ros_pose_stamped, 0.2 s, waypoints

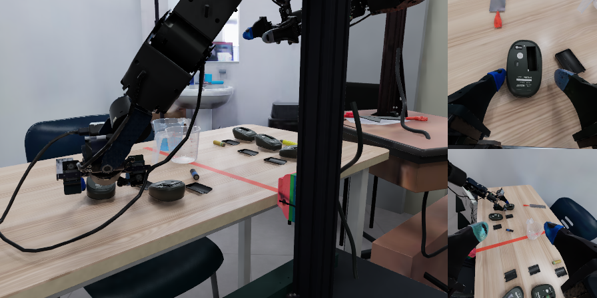R 275 -110 324, 32 90 -29, 95 -31 9, 91. L 314 283 27, 77 -35 -54, -40 -92 2, 79. Camera -405 620 289, 71 -66 -24, -68 -73 0
right_pose: {position: {x: 0.2754, y: -0.1104, z: 0.3236}, orientation: {x: -0.636, y: -0.493, z: -0.501, w: 0.319}}
right_gripper: {position: 0.0906}
left_pose: {position: {x: 0.3140, y: 0.2832, z: 0.0273}, orientation: {x: 0.859, y: -0.177, z: 0.469, w: 0.105}}
left_gripper: {position: 0.0793}

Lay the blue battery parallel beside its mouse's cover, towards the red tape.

left_pose: {position: {x: 0.3114, y: 0.2798, z: 0.0546}, orientation: {x: 0.858, y: -0.176, z: 0.472, w: 0.096}}
left_gripper: {position: 0.0454}
